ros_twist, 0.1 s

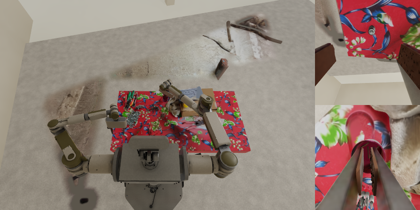R 682 -110 66, 16 6 -99, -50 -85 -13, 8. L 301 289 120, -27 7 -96, 2 -100 -8, 84. Camera -117 -29 1349, 48 0 -88, 1 -100 1

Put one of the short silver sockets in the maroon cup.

right_twist: {linear: {x: -0.071, y: 0.000, z: 0.092}, angular: {x: 0.00, y: 0.03, z: 0.01}}
right_gripper: {position: 0.008}
left_twist: {linear: {x: 0.000, y: 0.000, z: 0.000}, angular: {x: 0.00, y: 0.00, z: 0.00}}
left_gripper: {position: 0.084}
